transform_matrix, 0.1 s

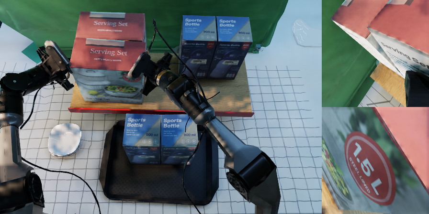R 472 58 280, 70 44 -57, 71 -54 45, 0. L 478 298 299, 76 -38 -53, -64 -59 -49, 0. Camera -2 6 964, 44 1 -90, 1 -100 0
right matrix: 0.107 0.707 0.699 0.472 0.718 -0.541 0.438 0.058 0.688 0.455 -0.566 0.280; gripper: 0.000
left matrix: 0.121 -0.642 0.757 0.478 -0.715 -0.586 -0.383 0.298 0.689 -0.494 -0.530 0.299; gripper: 0.000

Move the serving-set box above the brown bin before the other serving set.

right matrix: 0.077 0.721 0.689 0.461 0.709 -0.525 0.471 0.073 0.701 0.452 -0.551 0.280
left matrix: 0.095 -0.719 0.689 0.465 -0.702 -0.539 -0.466 0.271 0.706 -0.439 -0.556 0.286
